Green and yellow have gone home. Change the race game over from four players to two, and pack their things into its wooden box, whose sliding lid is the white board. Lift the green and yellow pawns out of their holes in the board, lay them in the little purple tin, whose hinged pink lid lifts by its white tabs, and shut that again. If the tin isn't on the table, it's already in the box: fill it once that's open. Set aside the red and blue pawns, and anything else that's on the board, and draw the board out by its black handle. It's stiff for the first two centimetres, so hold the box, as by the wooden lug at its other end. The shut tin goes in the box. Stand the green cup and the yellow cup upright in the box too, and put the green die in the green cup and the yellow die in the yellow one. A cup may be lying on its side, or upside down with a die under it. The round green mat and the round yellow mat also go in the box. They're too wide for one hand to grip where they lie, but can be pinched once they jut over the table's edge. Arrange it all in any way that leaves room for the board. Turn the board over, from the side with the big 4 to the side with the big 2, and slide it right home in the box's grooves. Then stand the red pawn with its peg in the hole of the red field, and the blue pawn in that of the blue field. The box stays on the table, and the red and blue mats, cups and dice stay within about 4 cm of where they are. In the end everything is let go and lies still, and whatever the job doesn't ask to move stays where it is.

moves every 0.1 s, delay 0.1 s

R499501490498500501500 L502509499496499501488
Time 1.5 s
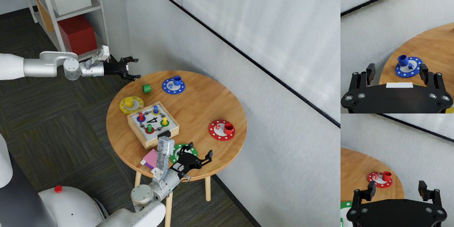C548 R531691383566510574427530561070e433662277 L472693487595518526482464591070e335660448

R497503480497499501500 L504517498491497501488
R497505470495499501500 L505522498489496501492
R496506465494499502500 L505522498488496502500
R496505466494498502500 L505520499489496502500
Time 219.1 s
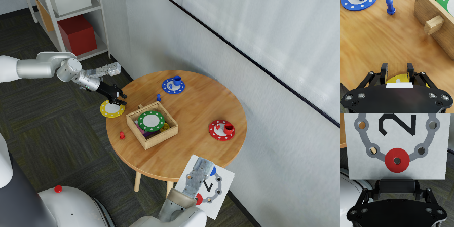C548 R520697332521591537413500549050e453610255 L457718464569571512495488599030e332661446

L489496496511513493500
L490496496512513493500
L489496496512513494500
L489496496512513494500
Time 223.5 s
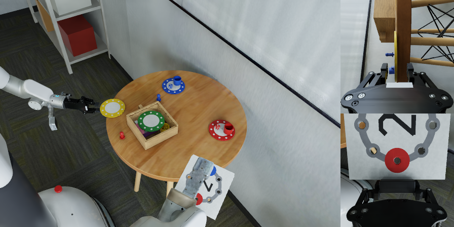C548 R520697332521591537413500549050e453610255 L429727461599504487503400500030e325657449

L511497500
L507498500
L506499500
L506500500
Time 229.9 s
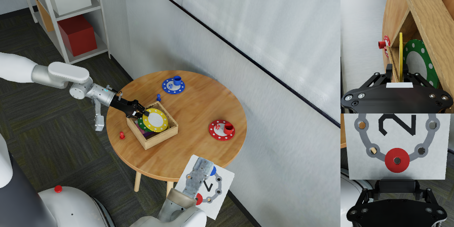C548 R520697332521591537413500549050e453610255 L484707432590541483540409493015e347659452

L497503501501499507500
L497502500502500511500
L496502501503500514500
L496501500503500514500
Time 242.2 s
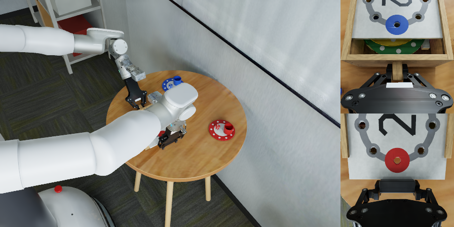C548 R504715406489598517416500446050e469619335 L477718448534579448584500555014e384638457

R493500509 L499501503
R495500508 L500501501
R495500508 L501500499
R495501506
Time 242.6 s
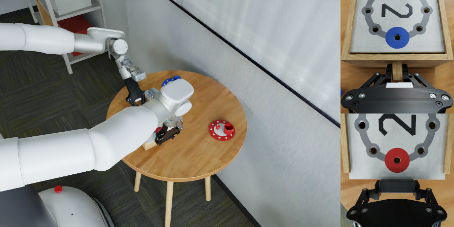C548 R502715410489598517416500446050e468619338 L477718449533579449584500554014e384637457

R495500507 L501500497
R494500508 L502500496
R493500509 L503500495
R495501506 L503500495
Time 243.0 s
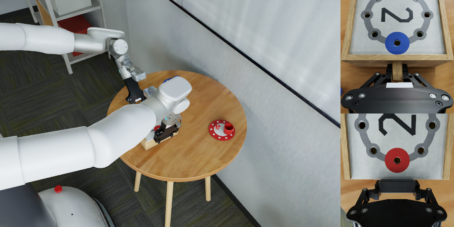C548 R501715412490598516416500446050e467619339 L477718449533579449584500555014e384637457

R496500504 L503500495
R495500504 L503499495e504495501
R495500504 L502499495
R495500504 L502500495
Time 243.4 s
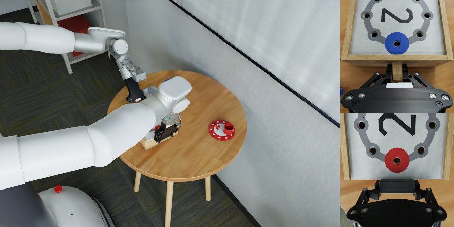C548 R501715412490598516416500446050e467620340 L477718449533580449584500555014e384636457

R495500504 L502499495
R495500504 L502499495
R495500504 L503499495
R495500504 L503499495
R498500502 L500500498
R500500500 L498500501
R499500500501499500517 L499499500499501499521
R499500500501499500517 L500499499499500500520
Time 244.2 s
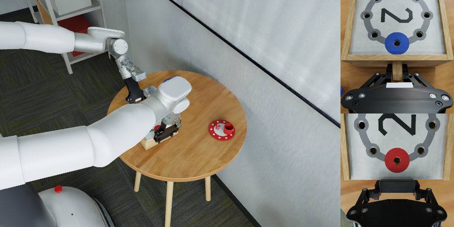C548 R501715412490598517416500446050e467620340 L477718449533579449584499554015e384636458

R499500500500500500514 L500500500499500500516
hold
hold
hold
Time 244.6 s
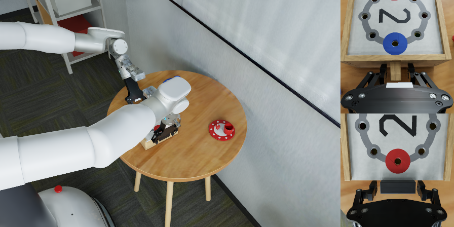C548 R500716412490598517416501445065e467620339 L476718449533579448584500554032e385636458

hold
R502488498 L498491504
R503477496 L496482507
R508477484504499496500 L494473503500499500500
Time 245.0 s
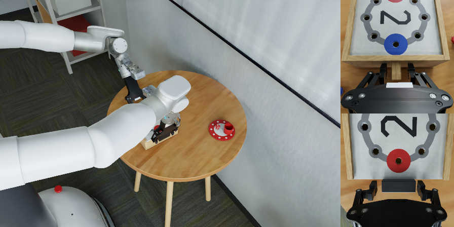C548 R500713412490598517416500445065e469618337 L476716450533579448584500554033e383635459

R510484473507499492500 L492468495500498499500
R507490471506499493500 L494473492
R505493472506498493500 L490483481499499499500e477492515
R507496469507498491500 L486489471499497499500e473495514
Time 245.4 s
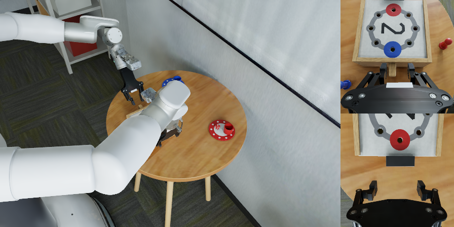C548 R504707403499597525418514445065e475612319 L473705448536578449582500557033e374632466

R509498466507499491500 L482493471500499500500
R507499466507499491500 L482497468499499500500
R507498466507498491500 L482501467498497500500
R506499466507498492500 L482502466
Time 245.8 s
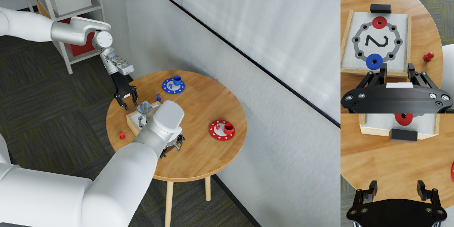C548 R508705391513592536422532446065e475610299 L467702437538578451579499561033e364632470

R507499465507499491500 L483510468499498500500
R507500463507499490500 L485516470499497499500
R505502465506499492500 L483519472498498500500
R505502465506499492500 L487518479
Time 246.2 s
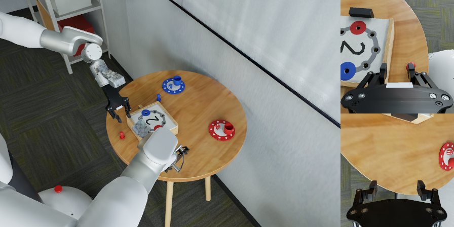C548 R512703378525585547430549449065e471609281 L462706425541577452577499564033e358635470

R506501464507499490500e479504460 L491519486499498501500
R505502465506499492500e479504465 L493519489
R505502465507500492500 L494511491
R508499465508500490500 L497504496
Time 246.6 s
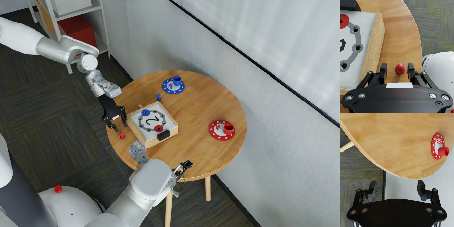C548 R516702366536574556440565453065e463609267 L459713420542577452575500566033e355638469

R505503464506500492500 L499501498
R505503464505499492500
R506502463506499491500
R507504464506500491500
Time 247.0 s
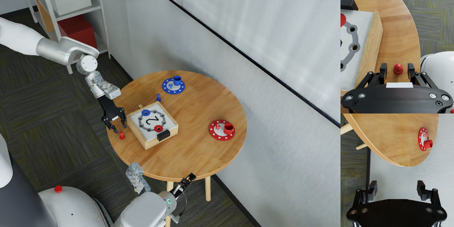C548 R519700353545561565451578461065e456609258 L458713420542577452575500566033e355638469

R506505465505500492500
R505504469504500493500
R505504472503501494500
R503504478502500496500
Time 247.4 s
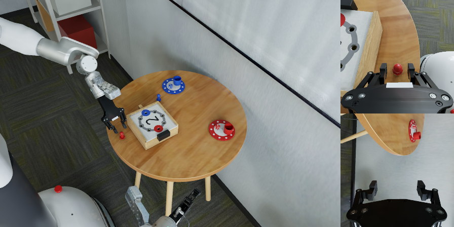C548 R522699342552549570462587468065e451608253 L458713420542577452575500566033e355638469

R502504483502500497500
R502503486501500497500
R501504487501500498500
R501503488501500498500
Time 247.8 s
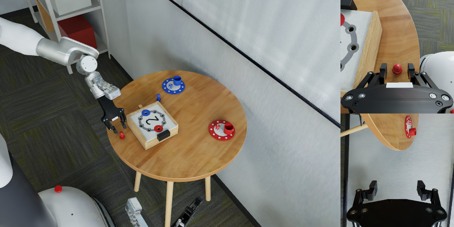C548 R524699336554543572467590471065e450608252 L458713420542577452575500566033e355638469

R501504489500500498500
R500504490501500498500
R500503490
R500504491500500499500
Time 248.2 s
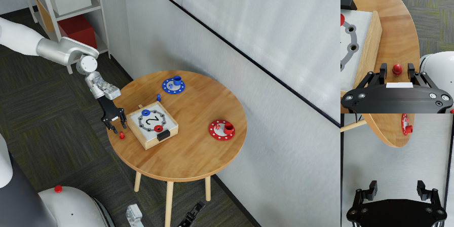C548 R525698333556539573471592473065e450608252 L458713420542577452575500566033e355638469

R500503495
R498504496
R498503498
R498503499
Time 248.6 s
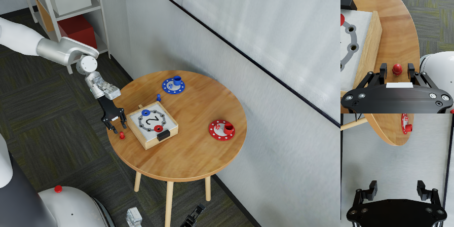C548 R525699331556538573472592474065e450609252 L458713420542577452575500566033e355638469

R498503499
R499503499
R499502499
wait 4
L502506499
L503511498
L502513499
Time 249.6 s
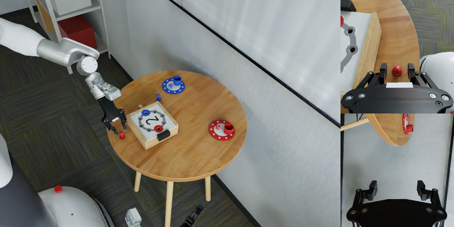C548 R524699331556539573472592473065e450609252 L459714419542577451576500565033e356639468

L501509500
L501507500
L502507500
L502508500
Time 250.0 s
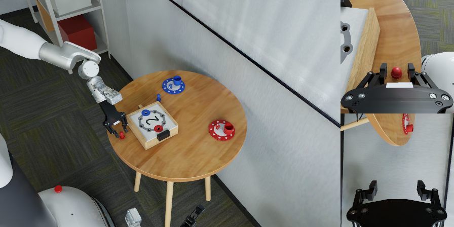C548 R524699331556539573472592473065e450609252 L459718418542577451576500565033e357640467

L502508500
L501508500
L500506501
L500503502500500500494
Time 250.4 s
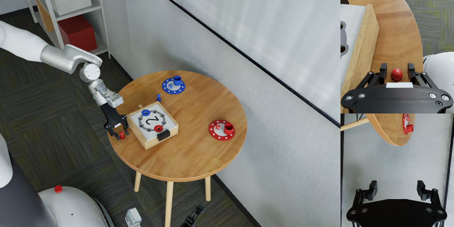C548 R524699331556539573472592473065e450609252 L460720417542577451576500565033e358642466

L500501502500500499494
L500500502500500500489
L500500502500499500492
L500500503500499500475
